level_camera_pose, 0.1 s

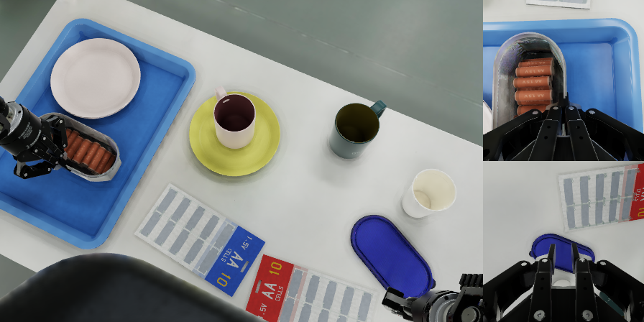R 258 858 47, -9 99 13, -90 -14 42, 24. L -331 934 315, 33 93 -16, -45 1 -89, 2. Camera 1000, 0 95 33, 100 0 0
R565715262491599513410486542024 L417733329533593484455501411002

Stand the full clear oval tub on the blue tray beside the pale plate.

R565715262491599513411486542024 L417739328533593483455500411000
